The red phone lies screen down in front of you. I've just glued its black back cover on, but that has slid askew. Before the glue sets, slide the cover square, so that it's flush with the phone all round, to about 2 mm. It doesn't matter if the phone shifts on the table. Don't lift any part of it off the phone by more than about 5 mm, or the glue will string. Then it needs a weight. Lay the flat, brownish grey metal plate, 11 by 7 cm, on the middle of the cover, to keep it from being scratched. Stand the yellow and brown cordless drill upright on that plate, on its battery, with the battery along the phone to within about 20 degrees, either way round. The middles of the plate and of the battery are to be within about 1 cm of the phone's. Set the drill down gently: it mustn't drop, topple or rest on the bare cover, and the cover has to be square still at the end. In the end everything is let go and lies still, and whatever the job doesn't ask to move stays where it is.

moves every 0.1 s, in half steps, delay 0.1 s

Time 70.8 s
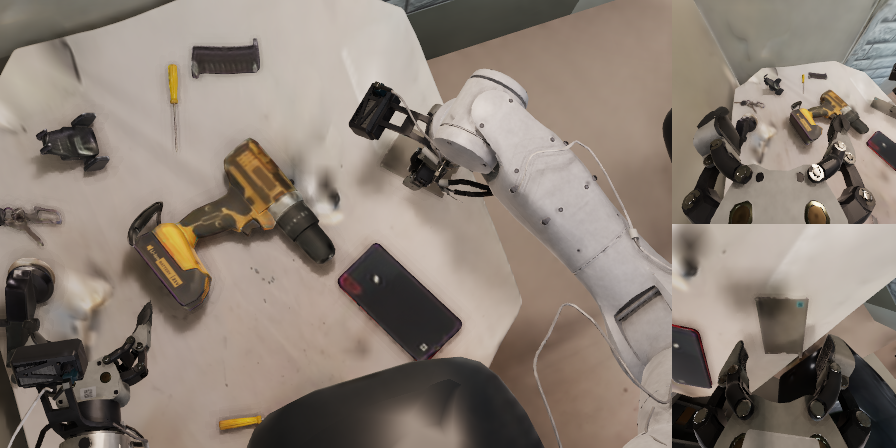C580 R534818331481597512553500585097e592750266 L426768279484527595598496518120e457741139

R499512501496498493493e496484524
R499512501494498491493e497480528
R504510504497500492500
R503512503499500493495
R499514499497500494500
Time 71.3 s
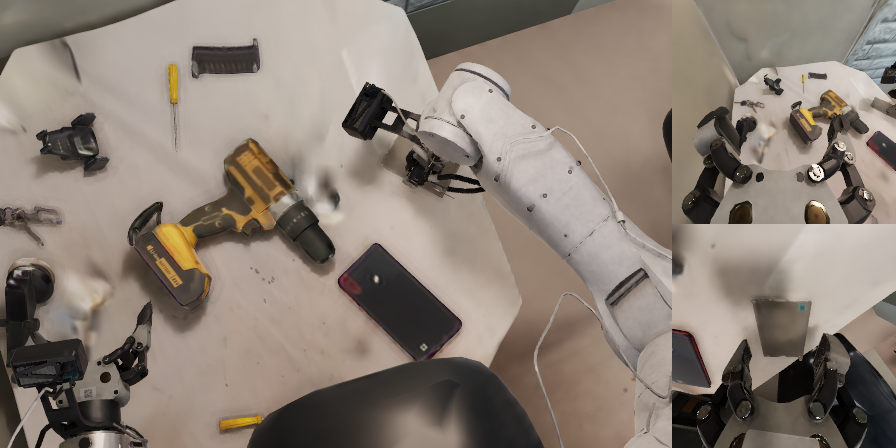C580 R535821332487599508552500585088e589748270 L426768279484527595598496518120e457741139

R499512499497500494500e496486518
R499510501e501484518
R504512504
R503510503
R501506501
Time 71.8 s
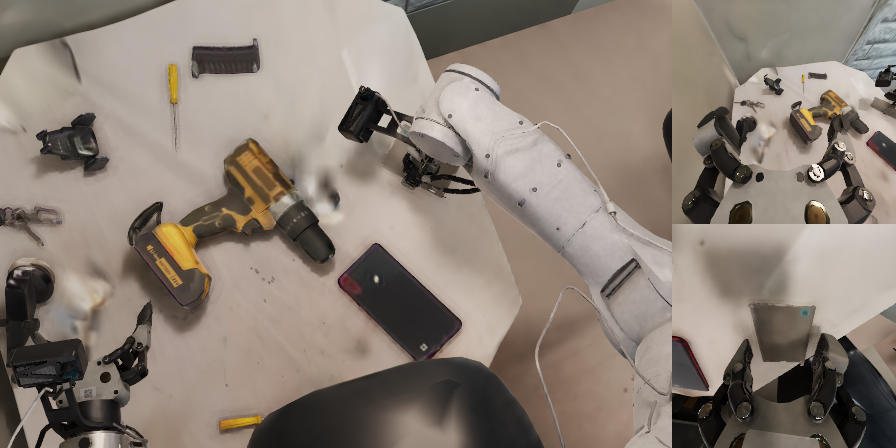C580 R534824331490599507552499585085e588746273 L426768279484527595598496518120e457741139

R499504501e506488511
R497504500e507486513
R506504503
R504504501
R503506500
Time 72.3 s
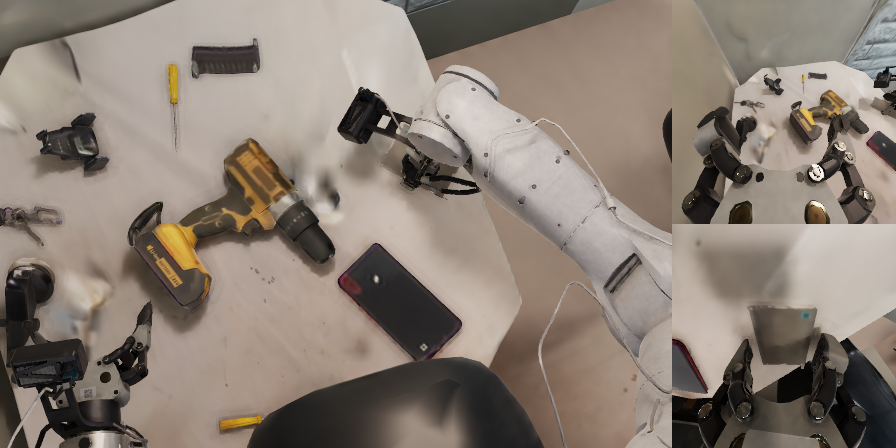C580 R534825331490599507552499585085e589744274 L426768279484527595598496518120e457741139

R503506500
R500500500
hold
hold
hold
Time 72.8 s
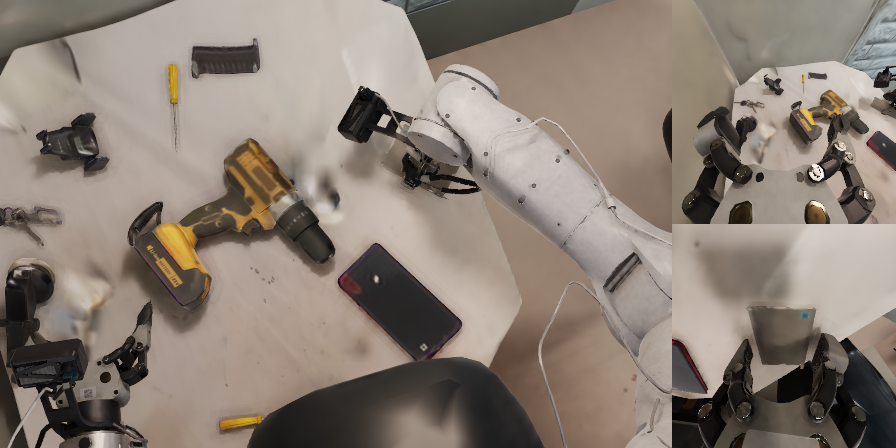C580 R534825332490599507552499585085e589744274 L426768279484527595598496518120e457741139

R500500500500500500491
R500500500500500500491
R500498500500500500485
R500500500500500500489
R503500500500500500484e508490509
R503502500500500500488e508490509
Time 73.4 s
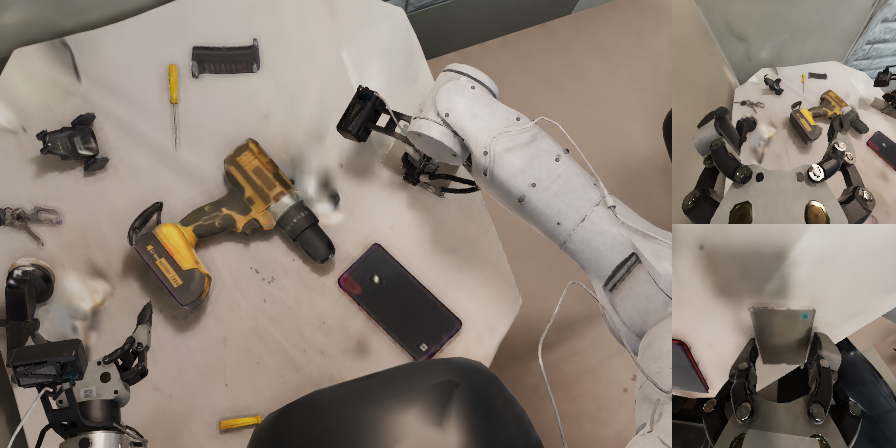C580 R534825332489599507552500585069e589744275 L426768279484527595598496518120e457741139

R504502499500500500492
R503502497500500500492
R503502497500500500492
hold
hold
